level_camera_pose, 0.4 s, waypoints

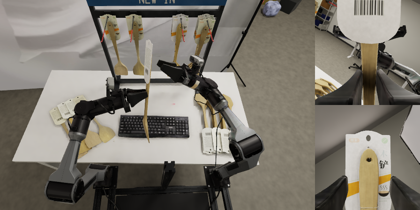R 20 452 433, -86 -51 8, -22 49 84, 49. L -51 531 366, 95 -6 30, 24 -50 -84, 17. Camera 1016, 0 86 51, 100 0 0
R505613358414449508478549584049 L487633342595494530524450416017

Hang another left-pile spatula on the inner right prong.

R497609357415447500470547583049 L487633342595494530524450416000
